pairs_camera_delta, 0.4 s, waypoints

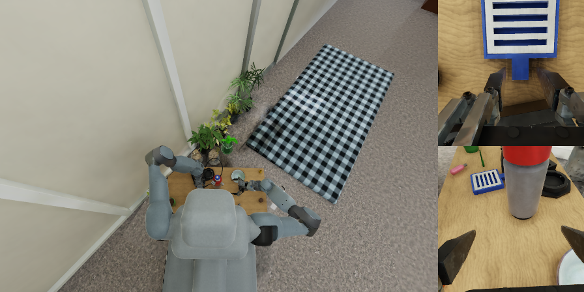R 92 320 1396, -82 15 55, 11 -90 42, 101. L -150 349 1465, 3 64 77, -99 14 -8, 37. Camera 1557, 2 -42 -91

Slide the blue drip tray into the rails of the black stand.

R: position x=+0 y=+0 z=+0 grip=+1 | L: position x=+2 y=+4 z=+6 rotation rx=+0.0 ry=+0.0 rz=-0.2 grip=-37
